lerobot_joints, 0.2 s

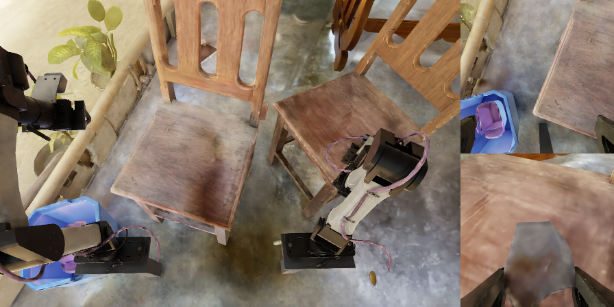R joints -33 108 16 68 1 1, 312 -518 548, 75 -52 -40, -57 -82 0, 48. L joints 13 73 91 -80 6 10, 270 355 815, 48 1 -88, 2 -100 0, 90. Camera -134 -44 1367, 47 -1 -88, -2 -100 0
{"right_j1.pos": -33.2, "right_j2.pos": 108.4, "right_j3.pos": 16.3, "right_j4.pos": 68.3, "right_j5.pos": 1.5, "right_j6.pos": 0.6, "right_grip.pos": 54, "left_j1.pos": 13.0, "left_j2.pos": 73.4, "left_j3.pos": 91.4, "left_j4.pos": -79.9, "left_j5.pos": 5.8, "left_j6.pos": 10.2, "left_grip.pos": 100}

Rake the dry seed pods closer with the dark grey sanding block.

{"right_j1.pos": -28.9, "right_j2.pos": 92.4, "right_j3.pos": 11.5, "right_j4.pos": 54.1, "right_j5.pos": 1.6, "right_j6.pos": 1.1, "right_grip.pos": 6, "left_j1.pos": 13.0, "left_j2.pos": 73.4, "left_j3.pos": 91.4, "left_j4.pos": -79.9, "left_j5.pos": 5.8, "left_j6.pos": 10.2, "left_grip.pos": 100}
